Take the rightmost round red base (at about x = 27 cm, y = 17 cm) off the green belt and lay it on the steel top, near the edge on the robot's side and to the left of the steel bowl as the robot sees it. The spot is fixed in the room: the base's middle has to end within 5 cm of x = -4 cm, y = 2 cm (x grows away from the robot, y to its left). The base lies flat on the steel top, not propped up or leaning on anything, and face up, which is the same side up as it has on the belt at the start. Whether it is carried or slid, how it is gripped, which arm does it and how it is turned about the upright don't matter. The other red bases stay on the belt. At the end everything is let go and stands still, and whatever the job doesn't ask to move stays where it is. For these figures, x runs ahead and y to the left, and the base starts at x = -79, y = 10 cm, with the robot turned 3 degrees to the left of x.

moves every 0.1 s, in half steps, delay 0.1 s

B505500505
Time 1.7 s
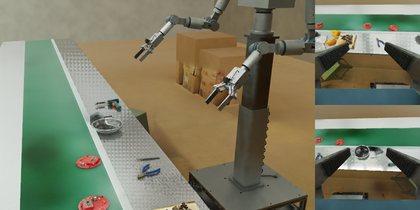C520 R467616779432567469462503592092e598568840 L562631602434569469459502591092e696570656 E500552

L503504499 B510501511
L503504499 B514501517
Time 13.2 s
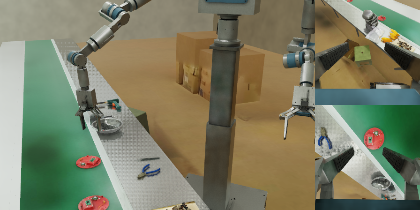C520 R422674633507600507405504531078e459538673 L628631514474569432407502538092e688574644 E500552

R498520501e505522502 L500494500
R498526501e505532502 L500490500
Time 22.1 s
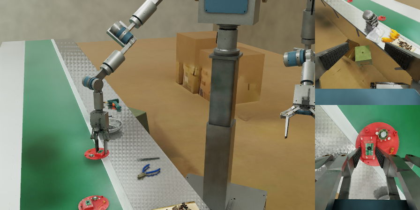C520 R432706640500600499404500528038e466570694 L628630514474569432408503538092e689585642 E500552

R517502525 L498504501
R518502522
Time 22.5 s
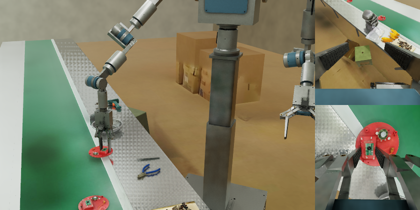C520 R436706645500600499404500528038e466573704 L628630514474569432408503538092e689585642 E500552

R512502517
R515500520
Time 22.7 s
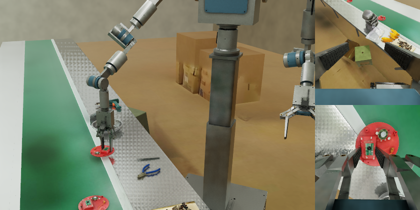C520 R437707647500600499404500528038e466574707 L628630514474569432408503538092e689585642 E500552

R517502523
R517502525
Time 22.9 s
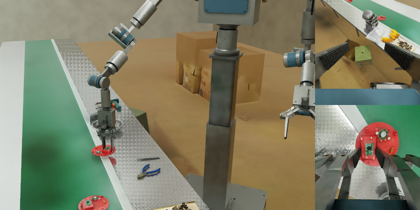C520 R439706649500600499404500528038e465575710 L628630514474569432408503538092e689585642 E500552

R517502525
R517502525
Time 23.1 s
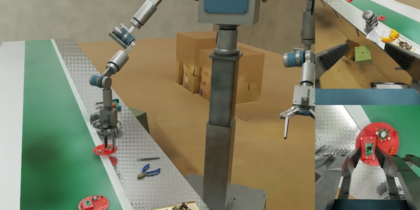C520 R441706651500600499404500528038e466575713 L628630514474569432408503538092e689585642 E500552

R519502524
R512502517
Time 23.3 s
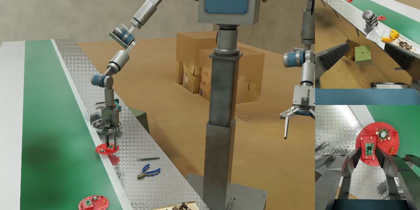C520 R443706653500600499404500528038e466576717 L628630514474569432408503538092e689585642 E500552

R510502518
R515500520
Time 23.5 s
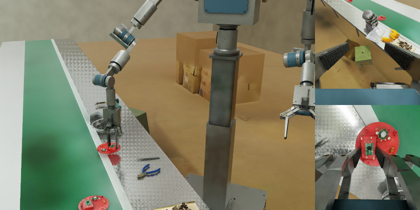C520 R444707655500600499404500528038e466576719 L628630514474569432408503538092e689585642 E500552

R517502523
R517502525
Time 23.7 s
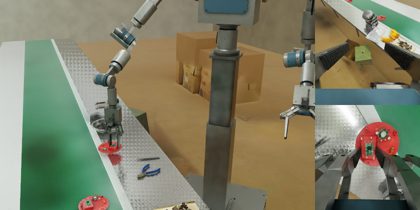C520 R446706657500600499404501528038e466576722 L628630514474569432408503538092e689585642 E500552

R517502523
R517502523
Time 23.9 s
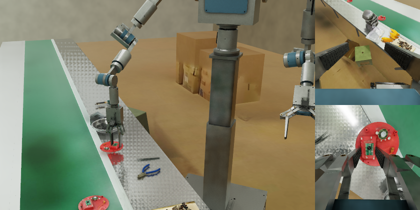C520 R448706659500600499404501528038e466576725 L628630514474569432408503538092e689585642 E500552

R517502525
R512500517
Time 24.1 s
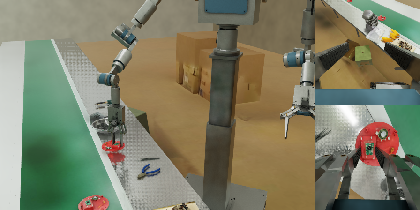C520 R450706662500600499404501528038e466576727 L628630514474569432408503538092e689585642 E500552

R509500516
R513502520
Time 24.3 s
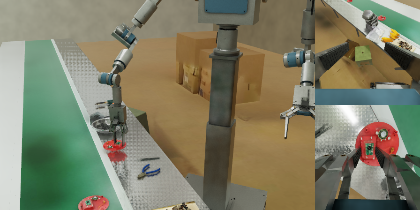C520 R451706663500600499404501528038e467576729 L628630514474569432408503538092e689585642 E500552

R517502525
R517502525
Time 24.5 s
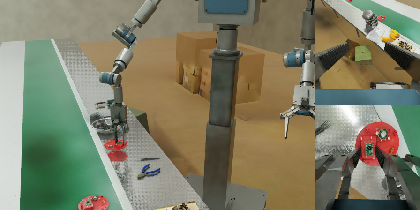C520 R453706666501600499404501528038e467576732 L628630514474569432408503538092e689585642 E500552

R515502524
R515502524
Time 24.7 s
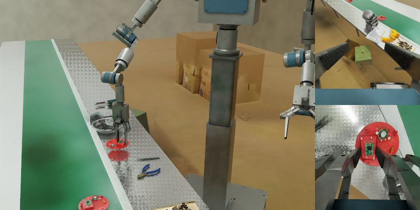C520 R455706668501600500404501528038e467576734 L628630514474569432408503538092e689585642 E500552

R517502523
R512502517
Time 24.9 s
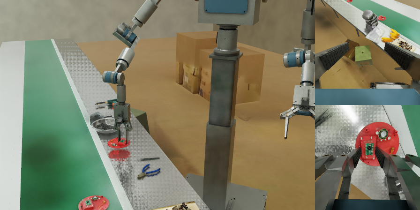C520 R456706671501600500404501528038e467576737 L628630514474569432408503538092e689585642 E500552

R509500516
R513500520
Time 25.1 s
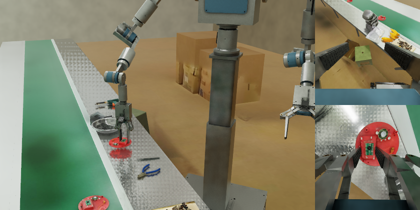C520 R458706672501600500404501528038e468576739 L628630514474569432408503538092e689585642 E500552

R516502526
R516502526
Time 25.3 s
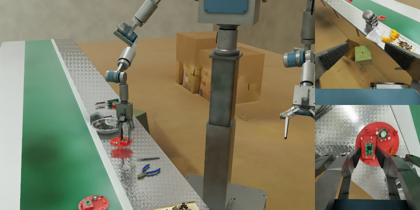C520 R459706674501600500404501528038e468575741 L628630514474569432408503538092e689585642 E500552

R515502524e513502525
R515502524e513502525
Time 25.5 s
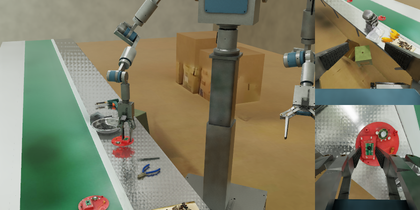C520 R460706677500600500404500528038e468575743 L628630514474569432408503538092e689585642 E500552

R517502525
R512500517
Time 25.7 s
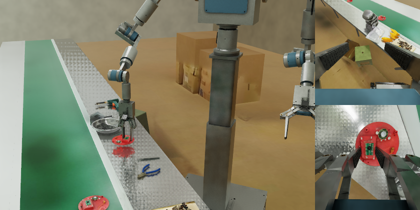C520 R462706680500600500404500528038e469575746 L628630514474569432408503538092e689585642 E500552

R509500516
R511502521
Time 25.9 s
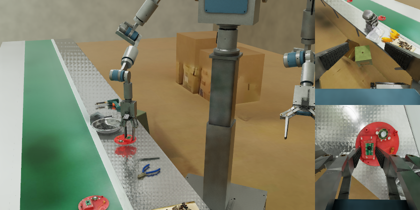C520 R464706681501600500404501528038e470575747 L628630514474569432408503538092e689585642 E500552

R516502526
R516502526
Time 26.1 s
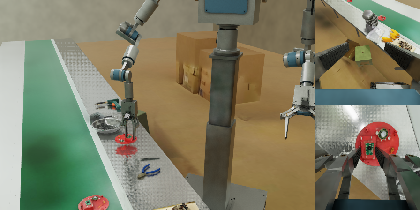C520 R465706683501600500404501528038e470574749 L628630514474569432408503538092e689585642 E500552

R515502524
R515502524
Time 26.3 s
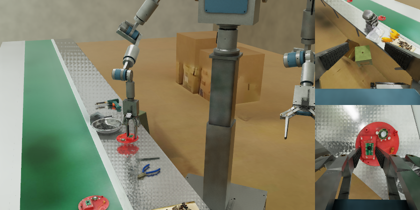C520 R467706686501600500404501528038e471573752 L628630514474569432408503538092e689585642 E500552

R513500525
R510500518
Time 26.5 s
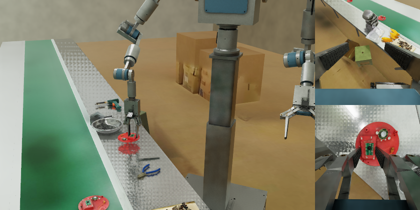C520 R468706688501600500404501528038e471573754 L628631514474569432408503538092e689585642 E500552

R510504518
R511504521
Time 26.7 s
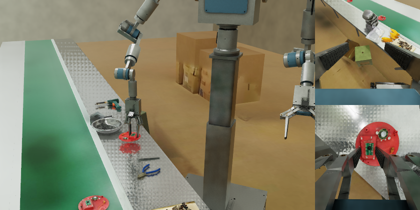C520 R470706690501600500404501528038e471572755 L628631514474569432408503538092e689585642 E500552

R513504525
R513506525
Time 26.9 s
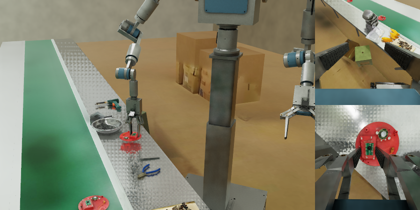C520 R471707692501600500404501528038e472572757 L628631514474569432408503538092e689585642 E500552

R513506525
R513504525
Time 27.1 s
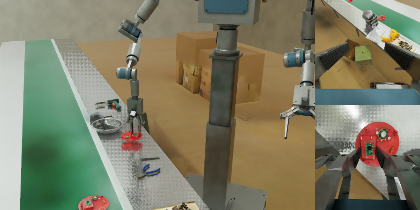C520 R472707695501600500404501528038e472571759 L628631514474569432408503538092e689585642 E500552

R512504523
R510504518
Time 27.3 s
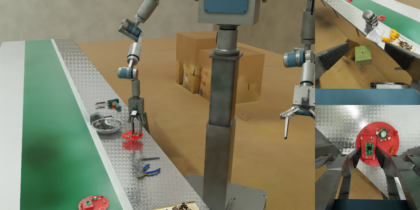C520 R473707697501600499404501528038e473571760 L628631514474569432408503538092e689585642 E500552

R508506514
R508510514
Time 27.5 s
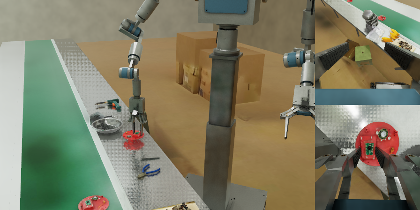C520 R474708699500600499404501528038e473570762 L628631514474569432408503538092e689585642 E500552

R507510512
R505508511
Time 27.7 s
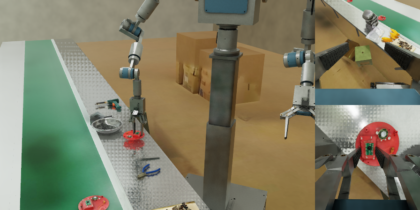C520 R475708700500600499404500528038e473570762 L628631514474569432408503538092e689585642 E500552

R505508511
R505508511
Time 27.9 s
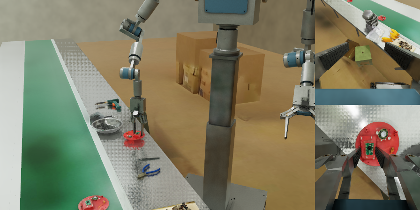C520 R475709701500600499404500528038e474570763 L628631514474569432408503538092e689585642 E500552

R504506509
R505506507
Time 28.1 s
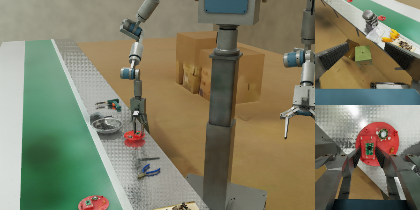C520 R475710702500600499404500528038e474570763 L628631514474569432408503538092e689585642 E500552

R503504503
R503506503
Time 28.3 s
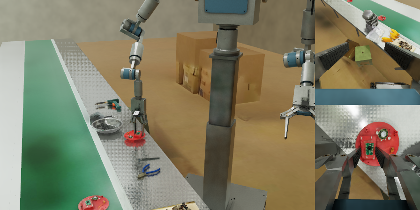C520 R476710703500600499404500528038e474570763 L628631514474569432408503538092e689585642 E500552

R502508504
R501508502
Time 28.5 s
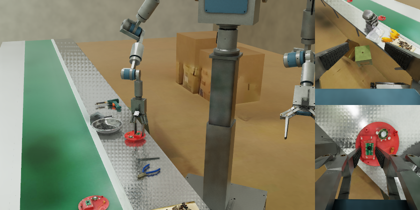C520 R476711703500600499404500528038e474570763 L628631514474569432408503538092e689585642 E500552

R501508502
R502508504
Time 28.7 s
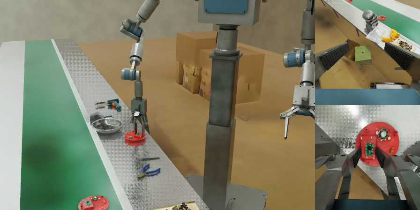C520 R476711704500600500404500529038e475570763 L628631514474569432408503538092e689585642 E500552

R502506504
R501506502
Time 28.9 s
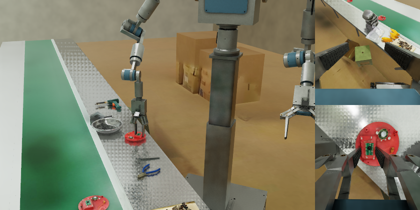C520 R476712704500600499404500529038e475570763 L628631514474569432408503538092e689585642 E500552

R501506502
R501508502
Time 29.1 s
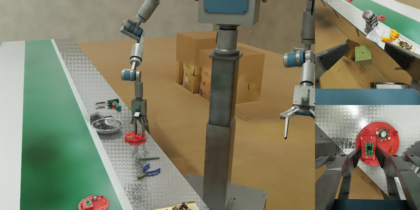C520 R476713704500600500404500529038e475570763 L628631514474569432408503538092e689585642 E500552

R500508500
R501508497
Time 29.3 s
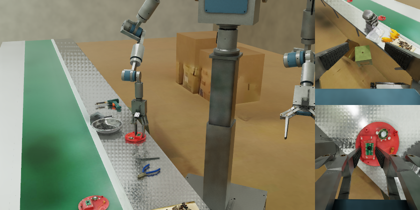C520 R477713705500600500404500529038e475570763 L628631514474569432408503538092e689585642 E500552

R502508499
R500504500
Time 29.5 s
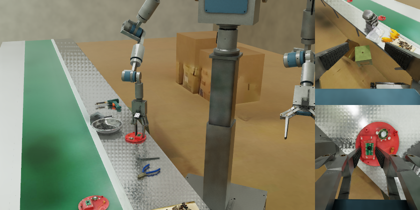C520 R477714705500600500404500529038e476571763 L628631514474569432408503538092e689585642 E500552

hold
hold
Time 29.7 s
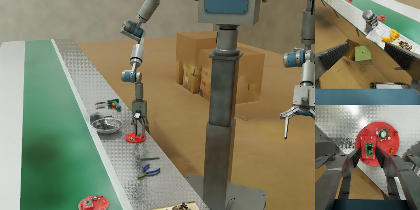C520 R477714705500600500404500529038e476571763 L628631514474569432408503538092e689585642 E500552

hold
R500502500500500500524
R500502500500500500524
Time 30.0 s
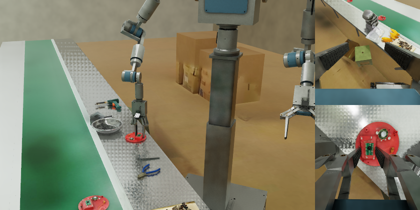C520 R477714705500600500404500529040e476571763 L628631514474569432408503538092e689585642 E500552

R500500500500500500520
hold
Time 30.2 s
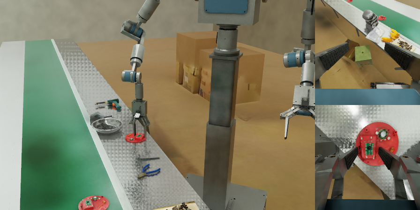C520 R477714705500600500404500529058e476571763 L628631514474569432408503538092e689585642 E500552

hold
hold
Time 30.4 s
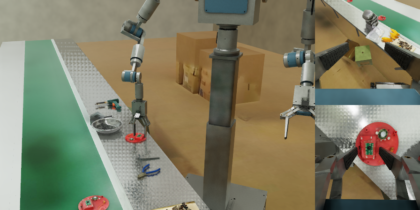C520 R477714705500600500404500529060e476571763 L628631514474569432408503538092e689585642 E500552

hold
R500490500500500500514
R500478500500500500514
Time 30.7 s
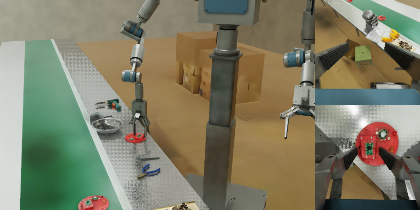C520 R477714705500600500404500528062e476571763 L628631514474569432408503538092e689585642 E500552

R499474503500500500510
R499474503
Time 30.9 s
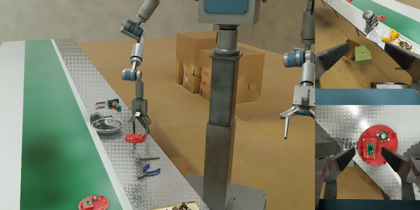C520 R477711704500600499404501528072e475570764 L628631514474569432408503538092e689585642 E500552

R499474503500500500520
R498474501500500500520
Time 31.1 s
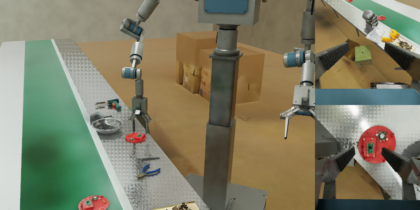C520 R477708704501600499404501528076e474569765 L628631514474569432408503538092e689585642 E500552

R498474501500500500513
R498472501
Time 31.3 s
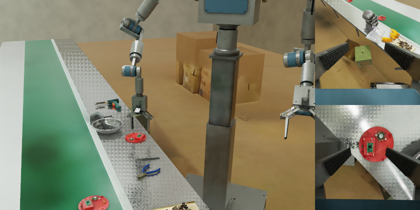C520 R477706704501600499404501528091e473567766 L628631514474569432408503538092e689585642 E500552

R501472502
R500474500
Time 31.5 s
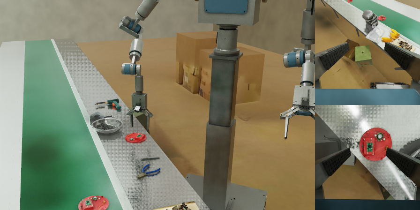C520 R477703704501600499404501528092e472566768 L628631514474569432408503538092e689585642 E500552

R498474501
R498478501
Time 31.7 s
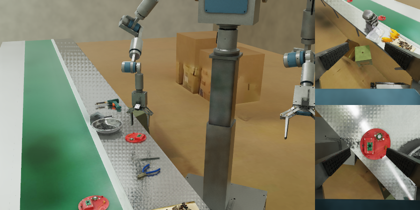C520 R477700704500600499404501528092e471565769 L628631514474569432408503538092e689585642 E500552

R499490503
hold
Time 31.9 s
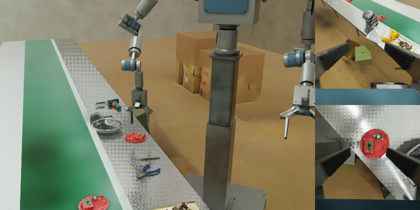C520 R477698704500600499404501528092e470564769 L628631514474569432408503538092e689585642 E500552

hold
hold
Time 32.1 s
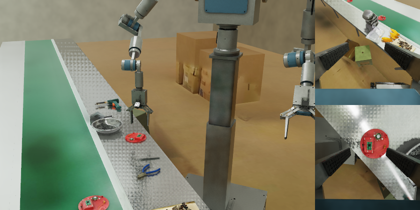C520 R477698704500600499404501528092e470564770 L628631514474569432408503538092e689585642 E500552

hold
hold
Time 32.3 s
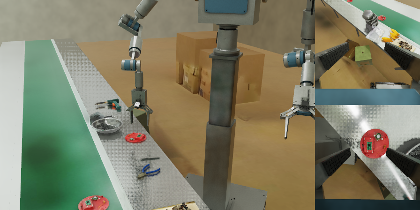C520 R477698704500600499404501528092e470564770 L628631514474569432408503538092e689585642 E500552

hold
hold
